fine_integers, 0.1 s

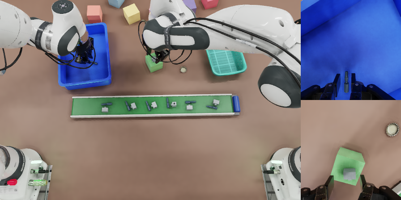R 455 5 89, -12 13 -98, -73 -68 0, 50. L 480 300 34, 0 0 -100, 93 -36 0, 22. Camera -86 0 1038, 34 2 -94, 0 -100 -2
45543,488,8918,-28070,12177,2533,4981,48015,29984,3431,25873,17812,26,2156

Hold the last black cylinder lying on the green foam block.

46522,-297,9938,-25976,11122,7479,4950,48024,29988,3428,25862,17811,24,2171
